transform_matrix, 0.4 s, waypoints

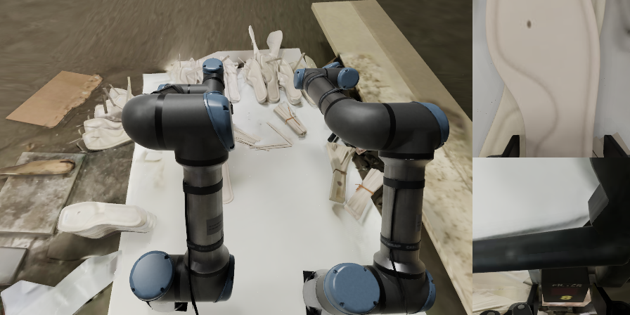R 624 -433 24, -55 -45 -71, 63 -77 0, 55. L 670 159 14, 0 0 -100, 42 -91 1, 80. Camera -98 40 929, 54 2 -84, 6 -100 1
right matrix: 0.548 0.633 -0.547 0.624 0.448 -0.774 -0.447 -0.433 -0.707 0.000 -0.707 0.024; gripper: 0.055
left matrix: 0.908 0.420 0.005 0.670 0.420 -0.908 -0.004 0.159 0.003 0.006 -1.000 0.014; gripper: 0.080

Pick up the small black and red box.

right matrix: 0.547 0.631 -0.550 0.624 0.446 -0.776 -0.445 -0.433 -0.708 -0.002 -0.706 0.023; gripper: 0.051
left matrix: 0.907 0.421 0.001 0.669 0.421 -0.907 -0.005 0.159 -0.001 0.005 -1.000 0.012; gripper: 0.077
